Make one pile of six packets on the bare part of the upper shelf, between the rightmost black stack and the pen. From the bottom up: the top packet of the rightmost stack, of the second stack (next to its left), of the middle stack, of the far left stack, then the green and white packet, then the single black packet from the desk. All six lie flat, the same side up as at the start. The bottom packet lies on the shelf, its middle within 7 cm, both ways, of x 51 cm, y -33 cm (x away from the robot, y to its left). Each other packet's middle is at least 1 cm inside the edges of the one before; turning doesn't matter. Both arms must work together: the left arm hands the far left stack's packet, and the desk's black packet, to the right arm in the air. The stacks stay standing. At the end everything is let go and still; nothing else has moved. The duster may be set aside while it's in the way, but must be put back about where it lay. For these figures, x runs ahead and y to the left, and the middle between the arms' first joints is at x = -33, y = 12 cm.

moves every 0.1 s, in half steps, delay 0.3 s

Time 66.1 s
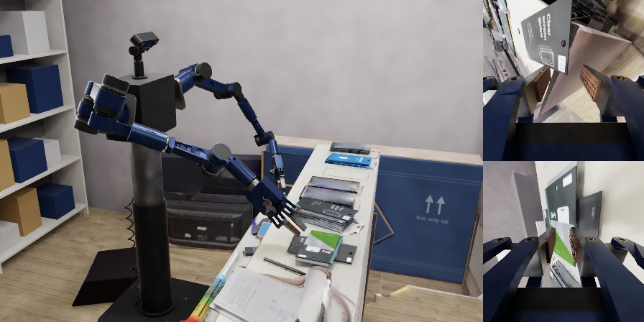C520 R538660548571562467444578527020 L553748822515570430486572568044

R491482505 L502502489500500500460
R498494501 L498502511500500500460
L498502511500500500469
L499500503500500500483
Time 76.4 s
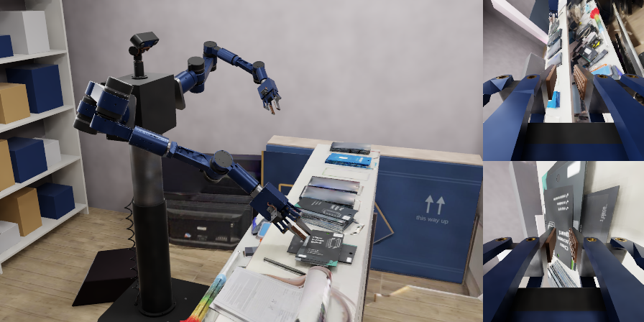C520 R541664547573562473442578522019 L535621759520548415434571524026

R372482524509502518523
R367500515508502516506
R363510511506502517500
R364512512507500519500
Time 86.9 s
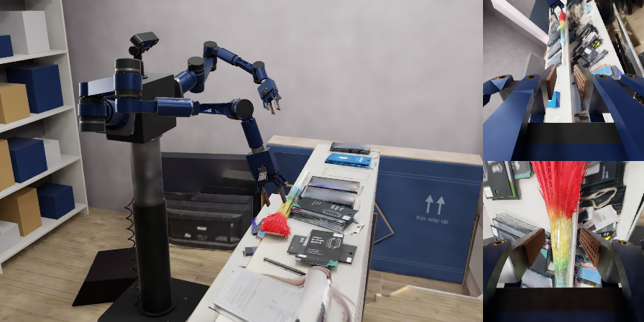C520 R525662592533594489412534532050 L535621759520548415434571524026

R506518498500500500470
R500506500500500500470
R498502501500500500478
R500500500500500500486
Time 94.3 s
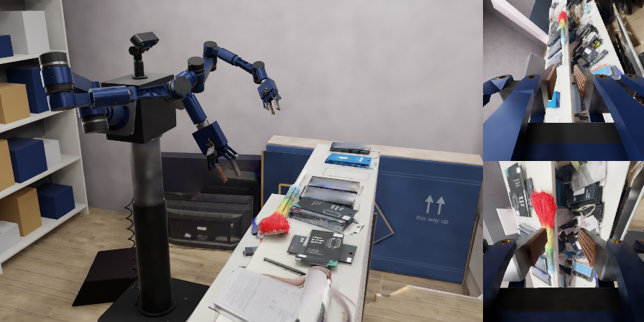C520 R487636592547587484418550529045 L535621759520548415434571524026

hold
hold
hold
hold
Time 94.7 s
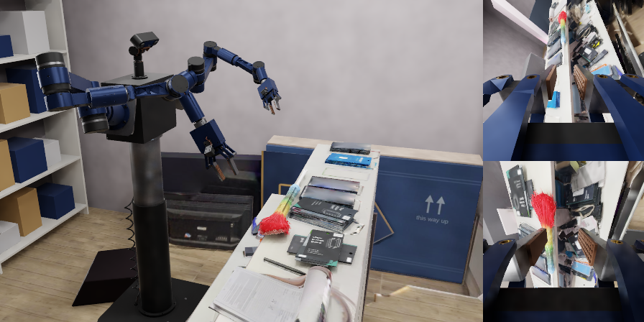C520 R485635592547587484418550529045 L535621759520548415434571524026

hold
hold
hold
hold
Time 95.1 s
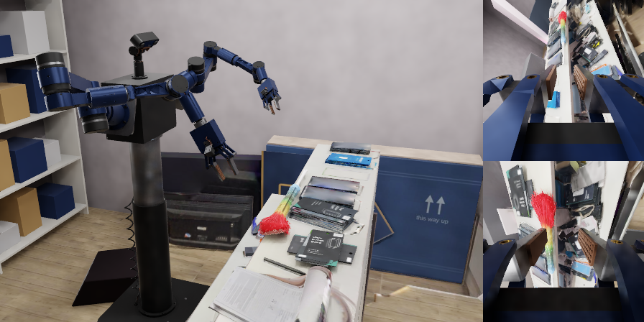C520 R485635592547587484418550529045 L535621759520548415434571524026

hold
hold
hold
hold
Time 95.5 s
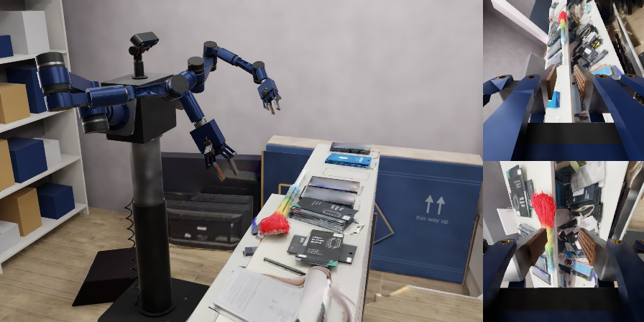C520 R485635592547587484418550529045 L535621759520548415434571524026

done
